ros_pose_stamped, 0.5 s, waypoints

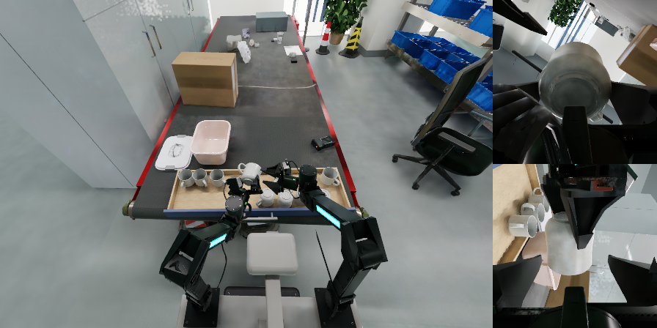R 425 -2 281, 39 91 -12, 1 13 99, 88. L 427 60 265, 95 -31 2, 28 82 -51, 74. Camera -66 53 959, 64 3 -77, 1 -100 -3
right_pose: {position: {x: 0.4250, y: -0.0024, z: 0.2805}, orientation: {x: 0.133, y: 0.738, z: 0.645, w: 0.148}}
right_gripper: {position: 0.0879}
left_pose: {position: {x: 0.4271, y: 0.0600, z: 0.2648}, orientation: {x: -0.075, y: 0.697, z: -0.295, w: 0.649}}
left_gripper: {position: 0.0740}

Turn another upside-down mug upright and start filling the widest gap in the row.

right_pose: {position: {x: 0.4267, y: 0.0005, z: 0.2802}, orientation: {x: 0.133, y: 0.738, z: 0.645, w: 0.149}}
right_gripper: {position: 0.0878}
left_pose: {position: {x: 0.4286, y: 0.0613, z: 0.2716}, orientation: {x: -0.078, y: 0.688, z: -0.295, w: 0.658}}
left_gripper: {position: 0.0335}
